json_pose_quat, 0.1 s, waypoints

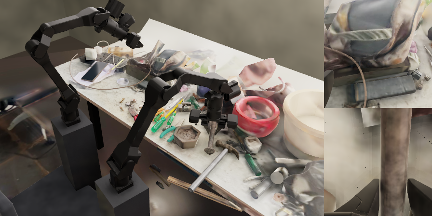R 420 -234 36, 4 3 -100, 65 -76 1, 18. L 354 220 282, 76 0 -65, 0 -100 0, 86. Camera -316 -891 872, 48 65 -59, 81 -59 0
{"right": {"position": [0.420, -0.234, 0.036], "rotation": [0.005, -0.937, -0.347, -0.025], "gripper": 0.018}, "left": {"position": [0.354, 0.220, 0.282], "rotation": [0.001, -0.907, -0.001, -0.420], "gripper": 0.086}}

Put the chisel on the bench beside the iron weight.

{"right": {"position": [0.420, -0.233, 0.034], "rotation": [0.006, -0.938, -0.346, -0.025], "gripper": 0.027}}
